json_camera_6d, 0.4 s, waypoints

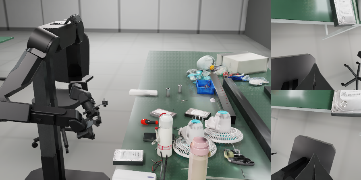R -217 241 1492, 44 65 61, 13 63 -77, 0. L -208 190 1622, 42 90 -9, -21 0 -98, 0. Base. Camera 828, 0 -94 -34
{"right": {"position": [-0.217, 0.241, 1.492], "rotation": [0.886, -0.423, -0.192, 0.135, 0.630, -0.765], "gripper": 0.000}, "left": {"position": [-0.208, 0.190, 1.622], "rotation": [0.880, -0.433, -0.193, -0.215, -0.001, -0.977], "gripper": 0.000}, "base": [0.000, 0.000, 0.000]}

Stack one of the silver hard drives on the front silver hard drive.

{"right": {"position": [-0.217, 0.241, 1.492], "rotation": [0.886, -0.422, -0.193, 0.133, 0.630, -0.765], "gripper": 0.000}, "left": {"position": [-0.208, 0.189, 1.622], "rotation": [0.880, -0.434, -0.195, -0.216, 0.000, -0.976], "gripper": 0.000}, "base": [0.015, -0.013, 0.000]}
